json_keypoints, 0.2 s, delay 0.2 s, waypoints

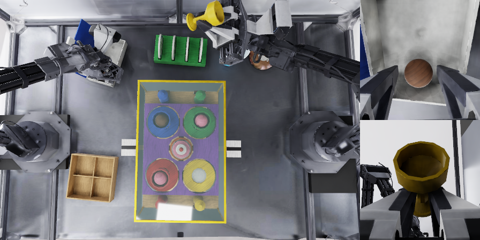R 255 -50 366, 0 82 58, 100 1 -2, 10. L 232 270 27, 4 17 -99, -28 -95 -17, 40. Camera -2 -7 865, 9 1 -100, 0 -100 -1
{"right": {"points": [254.7, -147.9, 296.9, 239.6, -50.1, 366.5, 269.9, -49.6, 365.8]}, "left": {"points": [227.1, 249.7, 145.3, 223.3, 241.2, 22.0, 239.9, 297.8, 32.1]}}

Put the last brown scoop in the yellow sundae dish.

{"right": {"points": [254.6, -148.0, 296.7, 245.1, -49.9, 365.8, 265.1, -49.6, 365.4]}, "left": {"points": [226.5, 249.5, 143.6, 225.8, 249.3, 21.7, 237.1, 289.3, 28.9]}}
